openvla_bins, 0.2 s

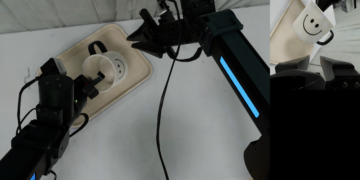R -5 -121 663, -84 6 55, -50 -49 -71, 26. L -117 -23 665, 20 -48 86, -75 49 45, 5. Camera 759, 0 -27 -96

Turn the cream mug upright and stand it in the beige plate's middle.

128 124 139 150 138 119 81 122 124 133 104 112 120 0
